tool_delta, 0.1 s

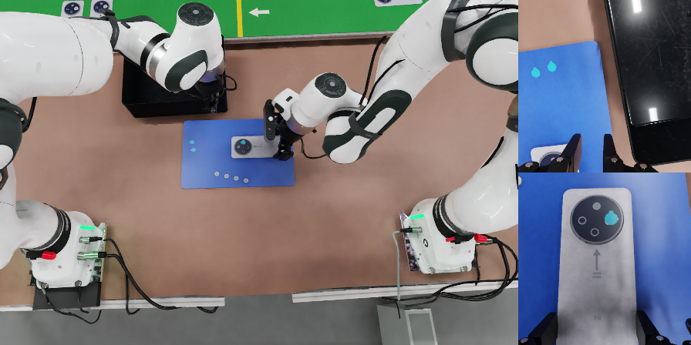R 55 1014 416, -32 95 -2, -3 1 100, 74. L -132 909 499, -3 100 -2, 12 3 99, 23. Camera 1029, 0 95 31, 100 0 0

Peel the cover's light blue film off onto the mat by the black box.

R498499505499502498487 L469478500497498487499
